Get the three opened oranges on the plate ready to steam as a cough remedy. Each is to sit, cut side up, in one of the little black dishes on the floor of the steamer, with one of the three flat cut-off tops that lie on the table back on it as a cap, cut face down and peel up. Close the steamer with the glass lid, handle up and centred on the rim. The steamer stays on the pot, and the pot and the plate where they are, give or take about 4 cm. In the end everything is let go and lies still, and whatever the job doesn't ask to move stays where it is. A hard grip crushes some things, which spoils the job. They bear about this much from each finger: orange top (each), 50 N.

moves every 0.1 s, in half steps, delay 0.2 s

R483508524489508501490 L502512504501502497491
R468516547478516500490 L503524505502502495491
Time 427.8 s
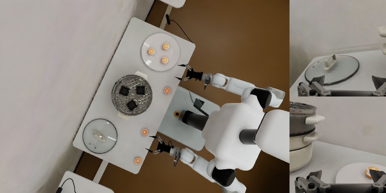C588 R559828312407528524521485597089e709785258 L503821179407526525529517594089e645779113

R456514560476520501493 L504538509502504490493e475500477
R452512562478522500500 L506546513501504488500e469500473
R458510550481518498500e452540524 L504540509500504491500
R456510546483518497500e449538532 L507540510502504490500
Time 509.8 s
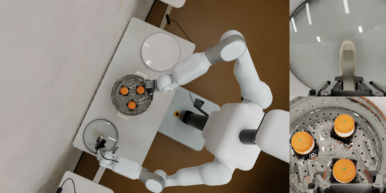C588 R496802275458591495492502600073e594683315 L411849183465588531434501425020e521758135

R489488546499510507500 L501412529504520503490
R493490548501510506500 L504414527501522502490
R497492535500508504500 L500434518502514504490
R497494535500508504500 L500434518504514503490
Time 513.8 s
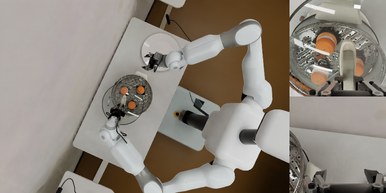C588 R498797320445582514526501597073e614688330 L467789252515587546404501529020e512721145

L533492539502512499490e496484524
L527492531500510500490
L520492526503508501490
L514490520503506501490
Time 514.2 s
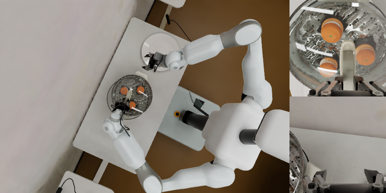C588 R498797320445582514526501597073e614688330 L475790260519587545407501538020e511720150

L510490515
L512492514
L511494513502504499490
L514496515502506499490
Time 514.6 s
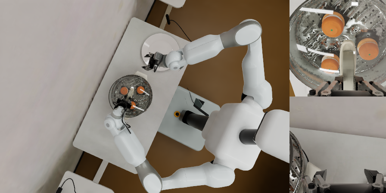C588 R498797320445582514526501597073e614688330 L476790262520587545408501539020e510720152

L514496515502506499490
L510496511501504502490e500488509
L506496508e501486506
L504490507
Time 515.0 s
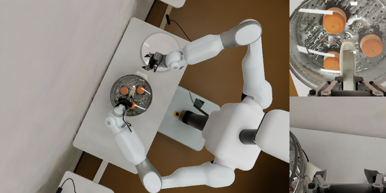C588 R498797320445582514526501597073e614688330 L479791264521587544409501542020e510720154

L504488507
L503488505
L503488505
L501488506
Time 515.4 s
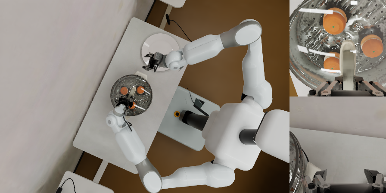C588 R498797320445582514526501597073e614688330 L479791264521588543410501543020e510719154

L500492504
L502494504
L501496502
hold
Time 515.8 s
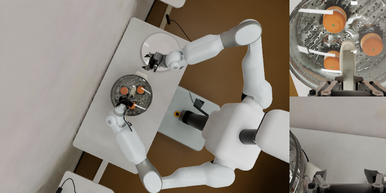C588 R498797320445582514526501597073e614688330 L480790265521587544410500543020e510719154

hold
hold
L500508500
L500516500
L501520497
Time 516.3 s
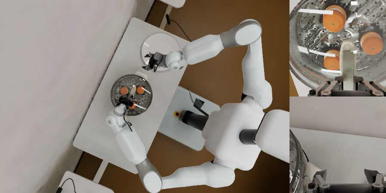C588 R498797320445582514526501597073e614688330 L479790265521587544410500543020e510719154

L503520496
L501520497
L503522496
L502522495
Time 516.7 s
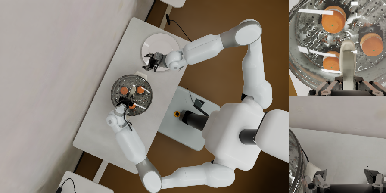C588 R498797320445582514526501597073e614688330 L480793265521587545410500543020e510720154

L502516495
L500510496
L499506498
L501506497
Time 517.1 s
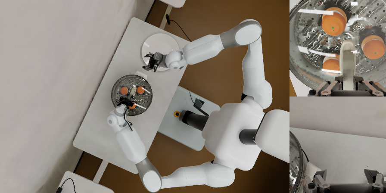C588 R498797320445582514526501597073e614688330 L480795265521587545410500543020e510721154

L501506497
L499506498
L499504498
hold
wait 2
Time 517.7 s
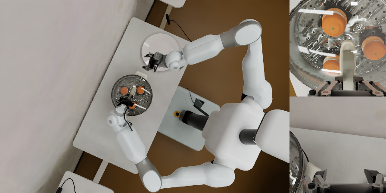C588 R498797320445582514526501597073e614688330 L480796265521587544410500543020e510721154

L500502500502502499526
L500502500502500499526
L499502498500498500522
L502506495497500499507
L503506496
L499504498
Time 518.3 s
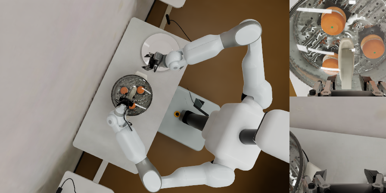C588 R498797320445582514526501597073e614688330 L480795265521587545410500543045e510721154

hold
hold
L496476487
L491452473
L486422458
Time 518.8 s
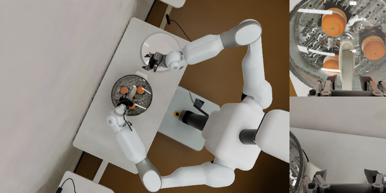C588 R498797320445582514526501597073e614688330 L480795264522587544410501544045e511720152

L490412449
L496420455
L499434462
L504466480
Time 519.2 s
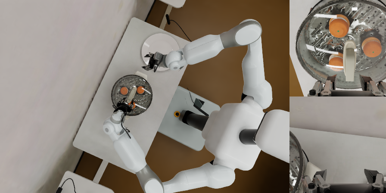C588 R498797320445582514526501597073e614688330 L478777254522587544410501543045e512714146

L502486495e504484491
L504500500e502490499
hold
hold
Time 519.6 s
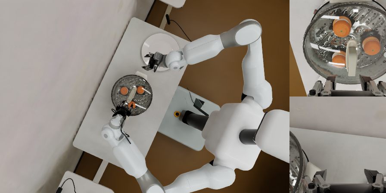C588 R498797320445582514526501597073e614688330 L478775252522587544410500543045e513711143

hold
hold
hold
hold
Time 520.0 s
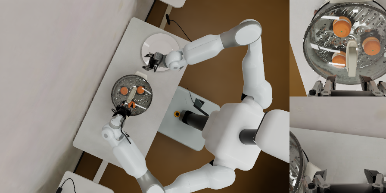C588 R498797320445582514526501597073e614688330 L478775252522587544410500543045e513711144

hold
hold
hold
hold
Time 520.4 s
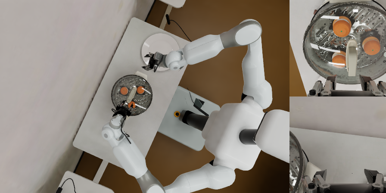C588 R498797320445582514526501597073e614688330 L478774252522587544410500543045e513711144

hold
hold
hold
